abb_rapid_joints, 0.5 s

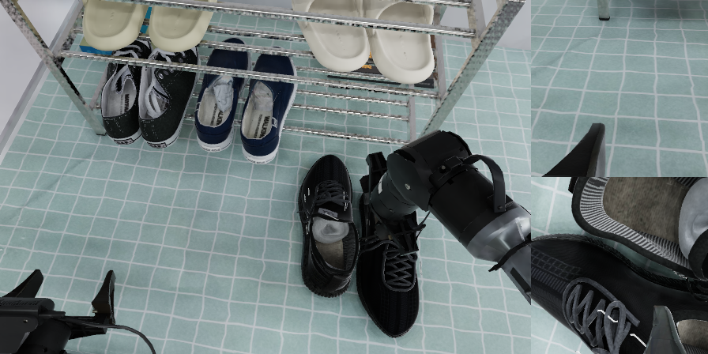R joints 32 103 -85 -6 69 104, 328 -113 139, 12 0 -99, -92 -37 -12, 44. L joints 2 0 1 10 27 -9, 170 330 113, 91 13 -40, 13 -99 -4, 100. Camera 83 28 690, 46 6 -89, 14 -99 0
T_ROB_R: MoveAbsJ [32.1,103.1,-84.6,-5.6,69.5,103.9], vmax, fine, tool0;
T_ROB_R: g_MoveTo 44.1;
T_ROB_L: MoveAbsJ [1.5,-0.2,1.1,9.6,26.5,-8.8], vmax, fine, tool0;
T_ROB_L: g_MoveTo 99.6;

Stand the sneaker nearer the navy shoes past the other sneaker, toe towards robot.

T_ROB_R: MoveAbsJ [39.7,99.8,-79.0,-2.4,69.6,96.6], vmax, fine, tool0;
T_ROB_R: g_MoveTo 45.2;
